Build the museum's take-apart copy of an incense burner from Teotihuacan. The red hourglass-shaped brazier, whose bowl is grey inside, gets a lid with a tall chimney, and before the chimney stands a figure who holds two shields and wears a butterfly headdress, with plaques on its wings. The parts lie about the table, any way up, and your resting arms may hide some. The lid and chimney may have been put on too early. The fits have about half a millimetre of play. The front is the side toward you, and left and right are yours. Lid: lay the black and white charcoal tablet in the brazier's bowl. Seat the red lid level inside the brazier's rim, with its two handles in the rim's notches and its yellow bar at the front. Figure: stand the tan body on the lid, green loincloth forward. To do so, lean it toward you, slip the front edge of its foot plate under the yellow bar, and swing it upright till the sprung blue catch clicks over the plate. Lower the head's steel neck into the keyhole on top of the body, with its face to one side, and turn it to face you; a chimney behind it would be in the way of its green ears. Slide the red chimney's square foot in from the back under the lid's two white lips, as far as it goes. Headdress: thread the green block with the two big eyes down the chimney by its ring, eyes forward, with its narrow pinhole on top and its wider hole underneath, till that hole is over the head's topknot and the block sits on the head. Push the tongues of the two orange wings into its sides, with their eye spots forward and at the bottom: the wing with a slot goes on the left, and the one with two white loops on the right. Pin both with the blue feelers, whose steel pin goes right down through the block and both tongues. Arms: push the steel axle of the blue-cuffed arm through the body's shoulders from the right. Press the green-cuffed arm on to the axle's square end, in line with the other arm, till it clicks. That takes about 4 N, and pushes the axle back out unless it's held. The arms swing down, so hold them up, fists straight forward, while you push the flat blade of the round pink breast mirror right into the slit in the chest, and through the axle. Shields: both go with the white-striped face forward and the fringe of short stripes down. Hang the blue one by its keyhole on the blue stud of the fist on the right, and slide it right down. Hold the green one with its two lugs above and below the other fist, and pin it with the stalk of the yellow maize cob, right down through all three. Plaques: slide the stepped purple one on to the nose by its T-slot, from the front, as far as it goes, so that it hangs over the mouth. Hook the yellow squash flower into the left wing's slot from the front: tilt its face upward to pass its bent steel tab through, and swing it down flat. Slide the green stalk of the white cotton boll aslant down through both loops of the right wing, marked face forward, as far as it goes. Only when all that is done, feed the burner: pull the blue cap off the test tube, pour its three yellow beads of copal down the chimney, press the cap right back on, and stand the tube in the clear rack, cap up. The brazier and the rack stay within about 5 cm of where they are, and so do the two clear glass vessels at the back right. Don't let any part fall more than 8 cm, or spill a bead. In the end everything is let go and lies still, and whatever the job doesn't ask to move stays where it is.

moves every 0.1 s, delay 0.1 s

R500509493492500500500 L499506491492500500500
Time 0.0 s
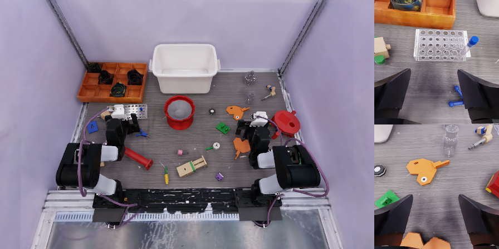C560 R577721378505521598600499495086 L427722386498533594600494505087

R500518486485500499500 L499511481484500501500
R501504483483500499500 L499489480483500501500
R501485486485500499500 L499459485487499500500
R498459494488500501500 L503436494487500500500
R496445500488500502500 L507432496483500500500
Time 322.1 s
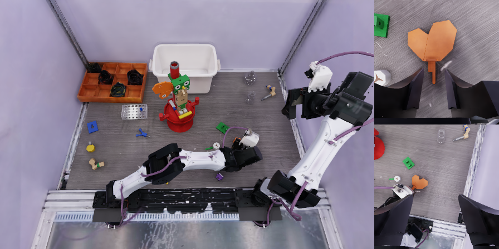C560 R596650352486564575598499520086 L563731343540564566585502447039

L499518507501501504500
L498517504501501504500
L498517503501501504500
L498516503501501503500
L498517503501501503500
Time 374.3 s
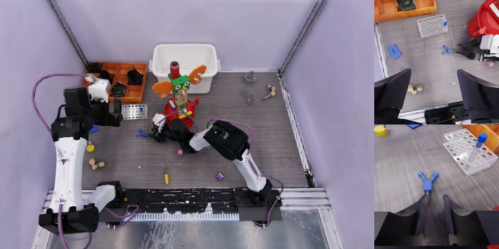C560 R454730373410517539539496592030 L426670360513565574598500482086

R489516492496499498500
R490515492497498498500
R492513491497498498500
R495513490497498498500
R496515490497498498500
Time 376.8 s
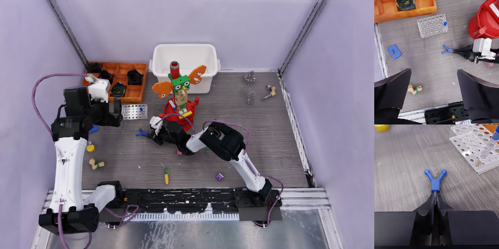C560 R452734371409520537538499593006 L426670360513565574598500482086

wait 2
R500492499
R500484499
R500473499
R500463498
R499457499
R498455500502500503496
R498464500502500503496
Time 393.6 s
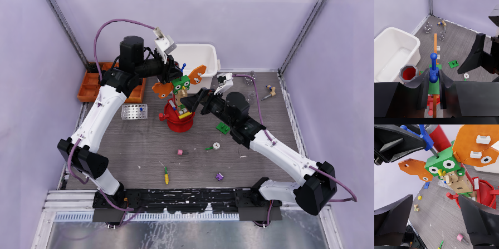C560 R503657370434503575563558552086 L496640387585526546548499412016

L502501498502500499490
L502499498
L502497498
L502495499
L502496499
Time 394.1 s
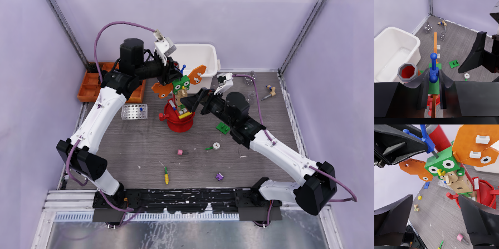C560 R503657370434503575563558552086 L495641387585525546548499412016

L502497499
L502497499
L502497499
L502498499
L502499499
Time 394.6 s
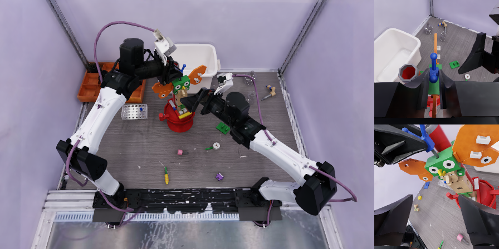C560 R503657370434503575563558552086 L496641387585524547548500412016

L501499499
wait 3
L500500499
L500501499
hold
hold
L500502500
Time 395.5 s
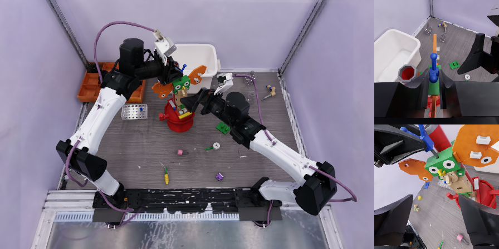C560 R503657370434503575563558552086 L496640387585524546548500412016

L501502500
L500503500
L500504500
L500504500
L500503500
L500502500
L500502500
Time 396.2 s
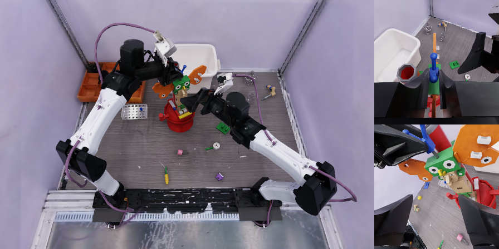C560 R503657370434503575563558552086 L496641387585524546548500412016

L500502500
L500502500
L500502500
L500502500
hold
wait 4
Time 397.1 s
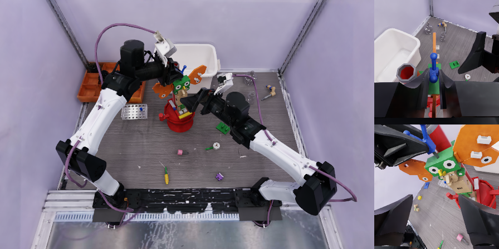C560 R503657370434503575563558552086 L496642387585524546548500412016

hold
L499502500
L497504501499499500490
L496505501
L496503501
L496500501
L497498501
L497499500
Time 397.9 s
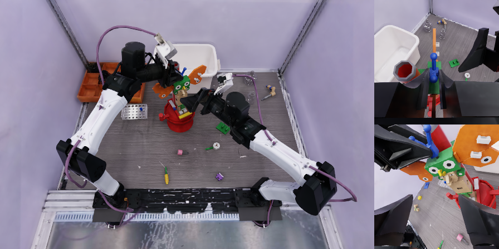C560 R503657370434503575563558552086 L496644387585525546548499412016

L497501500
L497502501
L498502501
L498501501
L498500501
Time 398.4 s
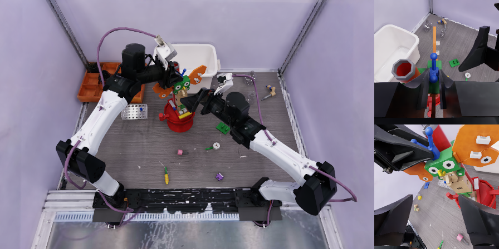C560 R503657370434503575563558552086 L496646387585525546548499412016

L497499501
L497498501
L498498501
L498498501
L498498500
L498499500
hold
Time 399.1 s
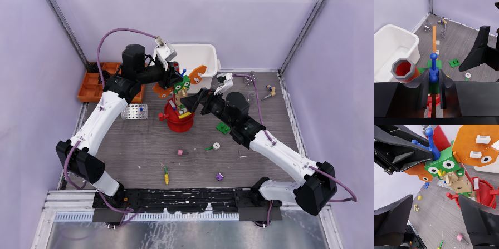C560 R503657370434503575563558552086 L496646387585525546548500412016

hold
hold
hold
R508509506497503498469 L500500500500500499490
R517516512493507496469 L500501499500501498490
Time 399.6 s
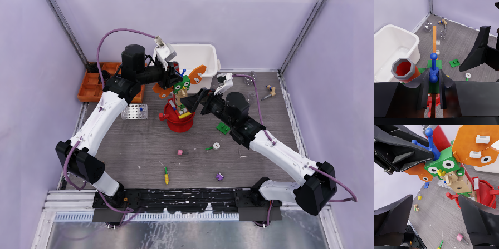C560 R503657370434503575563558552078 L496646387585524547548500412016

R534526523489514493477 L501501499500501498527
R549533532486520491500 L501501499500501499527
R562536535484524491500 L502501500500501500525
R568536534483526491500 L501502500
R572535528482527492500 L497502496499502501500
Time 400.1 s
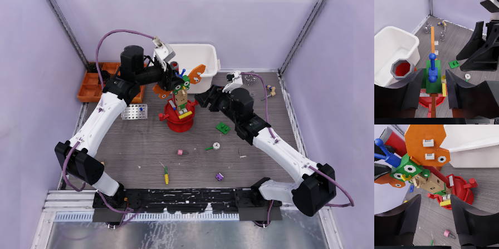C560 R521667380454519587578556529055 L495646386586523546548499412042

R573533523482527493500 L492502492
R575531517482527494500 L484500486499503501500
R576528513482528495500 L477499482499503502500
R578525511483529495500 L474484484508503502500
R579522511483531496500 L473472489518503502500
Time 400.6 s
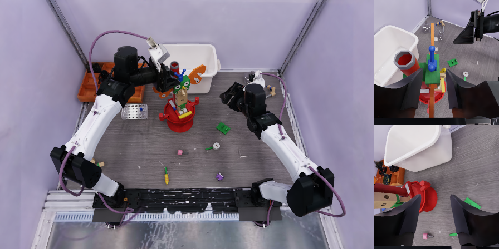C560 R551680386489541591586549488055 L489643383587521546547500412042

R574520524484531496500 L476478475510504503500
R570520535484532497500 L478488461499506504500
R561524546485529497500 L481498446480506504500
R556528551485528497500 L482504437466505503500
R554532550486526496500 L484506432455503503500
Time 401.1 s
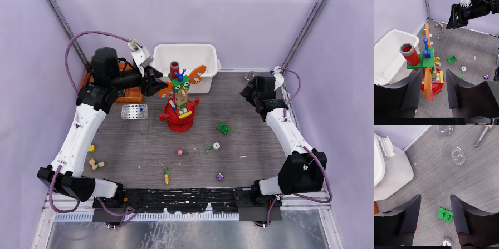C560 R576690399523557579578538450055 L480635370588522542543500410042

R553535549487525496500 L485512425447502502500
R555540542488525495500 L487512429449501502500
R556543538488525495500 L488511436453500502500
R556547532488524494500 L492507455465499502500
R557550529488523494500 L495503471475500501500
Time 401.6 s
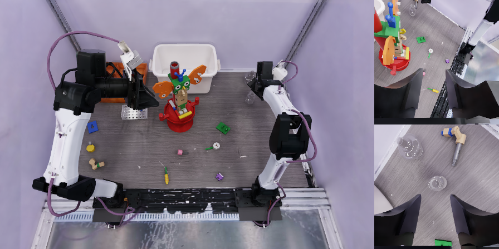C560 R592704415543566562565525428055 L475632349588537529543464417042

R552550526491519495500 L498505485484500501500
R547548526493515496500 L500506494488501501500
R537538518495511497500 L501506498492501501500
R529527513497508498500 L501504500494501500500
R519512506499506499500 L501503501495501500500
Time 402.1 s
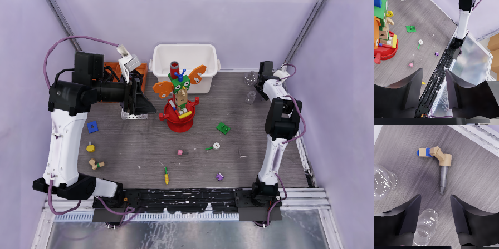C560 R608726425555571545553512416055 L474633343587542524544453423042

R513501505501505499500 L501502501495501500500
R509497505502504499500 L502502501496501500500
R508497505501504499500
R507498504501504499500
R508498504501504499500
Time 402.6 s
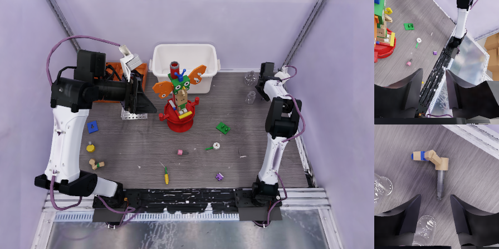C560 R610726426556570545552513415055 L474634344588543522543450425042

R507501501500504499500
R505504498499503499500
R503505497
R501503497
R500501498
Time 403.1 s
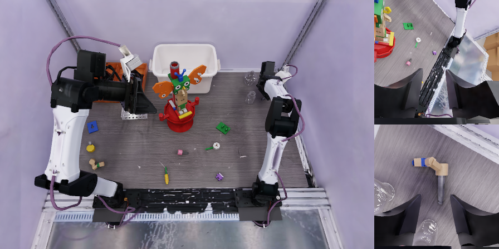C560 R612726426558569543549512414055 L474634344588543522543450425042

hold
hold
hold
R505504498501500501474
R510509496502500502474
R510509496502500502481
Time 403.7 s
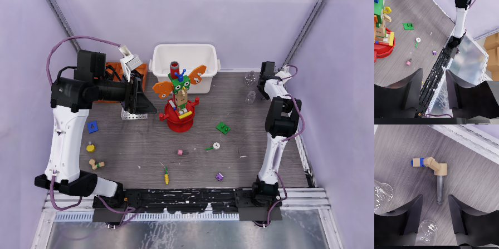C560 R613726426558569543548512413030 L474634344588543522543450425042

R509512499
R504509505502498502500
R501509509503497502500
R498510508502496502500
R499511508501496502500
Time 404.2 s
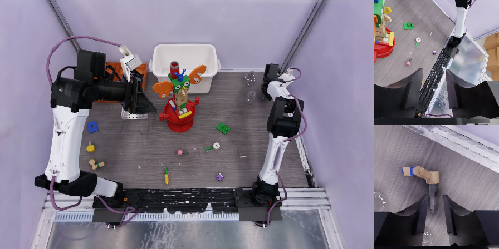C560 R617730425560569541546513412029 L474634344588543522543450425042

R500510508501496502500
R500509509501496501500
R501507511502496501500
R501506512502496501500
R501503510502496501500
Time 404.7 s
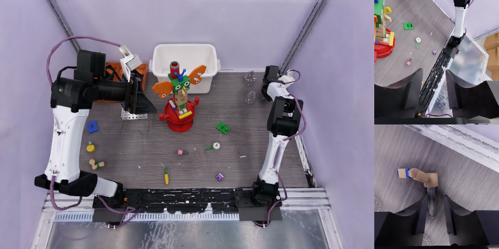C560 R618733426559570540545512412029 L474633344588543522543450425042

R500501510502496501500
R498498508502496501500
R497498508502496501500
R497498508502496501500
R497498508502496501500
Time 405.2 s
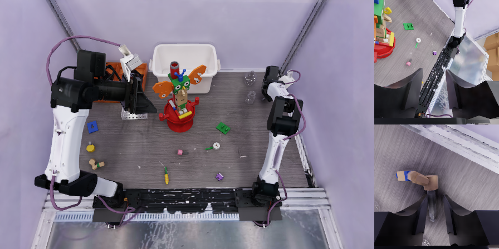C560 R619734426559570540546513412029 L474633344588543522543450425042

R497498507502496501500
R498499506502497501500
R499499503
hold
hold
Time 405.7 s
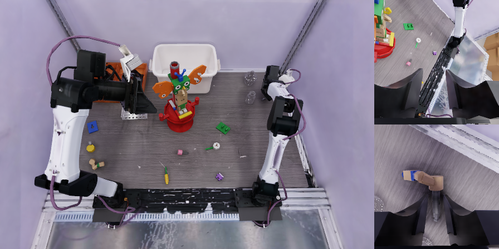C560 R618733428557570544549515414029 L474633344588543522543450425042

hold
hold
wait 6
R500501499499500500471
R500501499499500500471
R500501499499500500482
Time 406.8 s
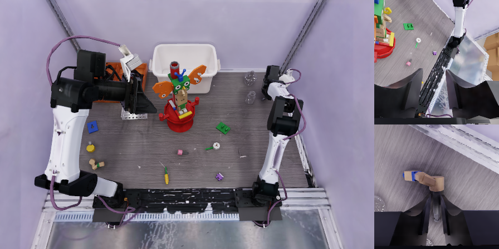C560 R618733428557569544549515414014 L474633344588543522543450425042

R500501499499500500488
R500501499499500500487
R500501499499500499487
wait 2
R500493499
R500486499
R500475499
R500464499
R500459501
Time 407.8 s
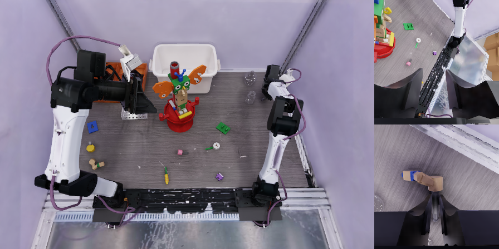C560 R618732427556571542549513414014 L474633344588543522543450425042

R501457503503501499490
R501462503504501499490
R501468503504501499490
R500472503505501499490
R501472505506501498490
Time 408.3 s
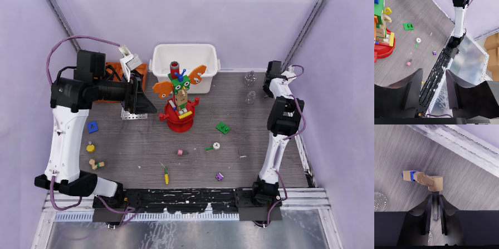C560 R618728426556573540549510413014 L474633344588543522543450425042

R501471506507501498490
R501471507507501498490
R501471507507501498490
R501473506507501498490
R501478505505501498490
